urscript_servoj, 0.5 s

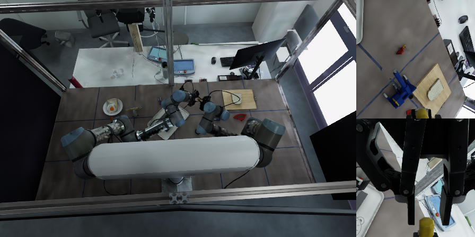R joints 42 -52 123 -256 277 172, 557 -242 367, 75 40 -52, 66 -44 61, 19. L joints -36 -161 -80 -110 -104 -129, 550 -210 401, 35 -53 -77, 66 -44 61, 31. Camera -192 -6 1651, 42 -3 -91, -7 -100 0
servoj([0.7413, -0.9126, 2.1408, -4.4681, 4.8373, 3.0007]) # right
rq_move(199) # right
servoj([-0.6343, -2.8179, -1.3954, -1.9173, -1.8217, -2.2461]) # left
rq_move(165) # left

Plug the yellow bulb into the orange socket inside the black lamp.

rq_move(254) # right
servoj([-0.6359, -2.8236, -1.3728, -1.9341, -1.8370, -2.2444]) # left
rq_move(167) # left
